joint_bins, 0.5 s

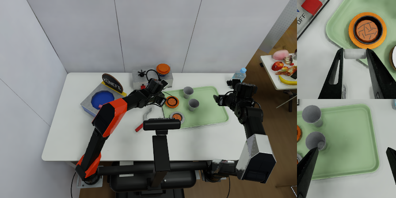R joints -8 76 -69 32 7 -5, 300 -352 227, 76 0 -65, 0 -100 0, 88. L joints -47 123 -100 17 1 2, 377 -58 107, 50 -52 -70, -72 -69 0, 30. Camera -169 40 955, 53 -2 -85, -1 -100 1

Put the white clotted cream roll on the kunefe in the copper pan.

128 128 128 128 128 128 240 120 154 81 149 129 127 76
